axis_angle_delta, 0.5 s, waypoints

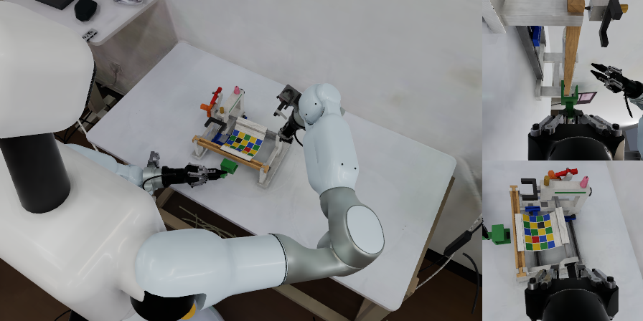R 607 -118 183, 23 41 -88, 97 -11 20, 32. L 432 -10 90, 56 -83 1, 0 1 100, 14. Camera -99 -422 1183, 46 30 -84, 52 -85 -2

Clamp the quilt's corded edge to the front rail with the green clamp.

right position: 2.7 -1.5 -2.4; rotation: -0.68 0.42 0.59 14.8; gripper: 3.2
left position: 0.0 0.0 0.0; gripper: 0.0
